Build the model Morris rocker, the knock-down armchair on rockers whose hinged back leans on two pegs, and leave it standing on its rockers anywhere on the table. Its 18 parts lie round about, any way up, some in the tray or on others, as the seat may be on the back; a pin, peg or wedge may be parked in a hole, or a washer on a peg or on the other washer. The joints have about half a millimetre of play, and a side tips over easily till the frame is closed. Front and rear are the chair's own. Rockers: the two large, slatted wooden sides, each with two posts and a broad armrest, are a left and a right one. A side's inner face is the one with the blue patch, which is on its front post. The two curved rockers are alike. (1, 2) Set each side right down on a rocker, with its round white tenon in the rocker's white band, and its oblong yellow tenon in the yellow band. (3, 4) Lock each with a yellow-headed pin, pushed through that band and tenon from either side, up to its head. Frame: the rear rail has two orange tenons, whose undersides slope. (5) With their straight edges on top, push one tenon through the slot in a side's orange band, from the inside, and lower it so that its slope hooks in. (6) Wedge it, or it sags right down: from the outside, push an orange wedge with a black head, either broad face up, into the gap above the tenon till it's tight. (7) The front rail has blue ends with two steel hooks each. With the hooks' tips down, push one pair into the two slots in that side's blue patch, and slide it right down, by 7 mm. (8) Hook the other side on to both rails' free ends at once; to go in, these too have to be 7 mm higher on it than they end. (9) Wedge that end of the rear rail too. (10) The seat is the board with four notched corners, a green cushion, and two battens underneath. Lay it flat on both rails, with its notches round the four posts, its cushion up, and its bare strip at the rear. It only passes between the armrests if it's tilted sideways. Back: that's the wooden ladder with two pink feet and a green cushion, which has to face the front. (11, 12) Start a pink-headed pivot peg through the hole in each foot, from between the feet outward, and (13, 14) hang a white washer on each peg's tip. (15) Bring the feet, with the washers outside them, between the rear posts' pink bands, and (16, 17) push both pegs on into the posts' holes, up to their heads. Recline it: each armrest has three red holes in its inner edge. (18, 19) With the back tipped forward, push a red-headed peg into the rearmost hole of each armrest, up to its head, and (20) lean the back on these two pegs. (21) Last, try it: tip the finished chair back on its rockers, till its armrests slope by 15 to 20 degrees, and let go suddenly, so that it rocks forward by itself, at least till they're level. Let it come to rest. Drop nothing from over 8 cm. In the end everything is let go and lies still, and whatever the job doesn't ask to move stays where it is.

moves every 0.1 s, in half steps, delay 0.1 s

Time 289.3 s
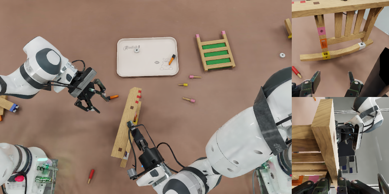C570 R480708300449501586500400501013e578611278 L452728321558568456444494417053e377591282

L498498502
L496494500
L496494500
L496494500
L496494500
L496494498
L498494498
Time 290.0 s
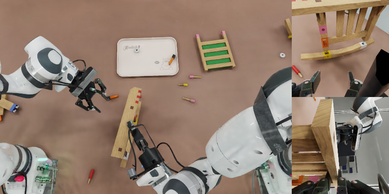C570 R480708300449501586500400501013e578611278 L452728322558568456445494417053e378591283

L498494496
L498494496
L498494496
L498496494
L496498494
L496500492
